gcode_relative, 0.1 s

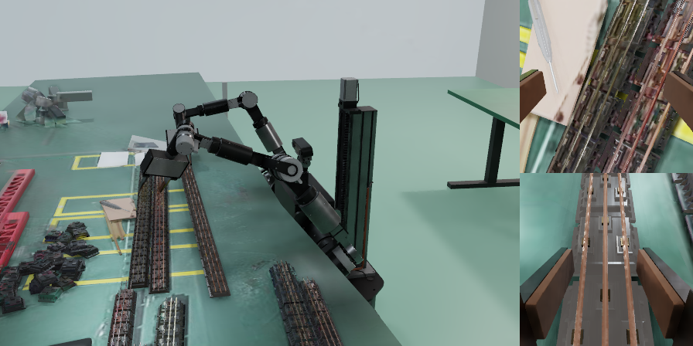R 536 -208 39, 0 79 -61, 100 0 0, 39. L 692 196 91, 42 -38 -82, -89 -34 -30, 73. Base. Camera 718 2123 835, -20 -92 -34, -98 21 0

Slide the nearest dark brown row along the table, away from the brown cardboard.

T1 G91 G1 X-0.1 Y6.3 Z0.1 A0.0 B0.0 C0.0 S0.0
T2 G91 G1 X-4.7 Y1.8 Z-0.4 A0.7 B0.5 C-0.5 S73.9
